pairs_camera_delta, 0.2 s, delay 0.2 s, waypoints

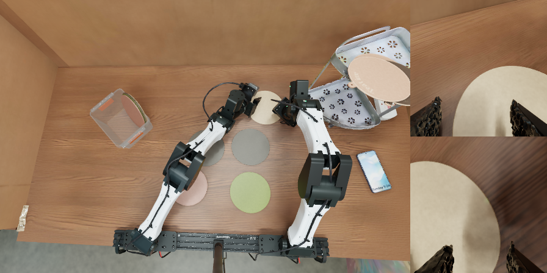R 319 -97 947, 1 -5 100, 73 68 3, 42. L 210 -173 979, 67 -50 55, 73 57 -38, 54. Camera 945, -6 -27 -96

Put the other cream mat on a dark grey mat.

R: position x=+1 y=+5 z=+11 rotation rx=-0.1 ry=-0.4 rz=-0.4 grip=-1 | L: position x=+0 y=+4 z=+8 rotation rx=-0.2 ry=-0.3 rz=+0.1 grip=-1
